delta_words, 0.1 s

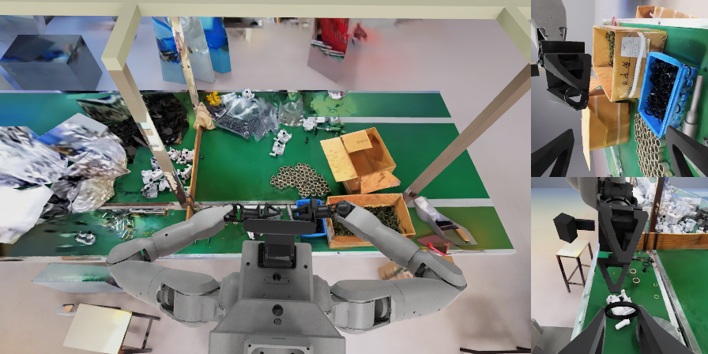R 156 1171 507, -97 22 -1, -1 1 100, 27. L 68 1197 502, 95 29 3, -29 95 -12, 79. Camera 1422, 2 86 51, 100 -2 0

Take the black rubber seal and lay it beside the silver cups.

R right 0 close 8 L right 13 up 12 away 1 tipaway 3 cw 1 tipright 9 open 1
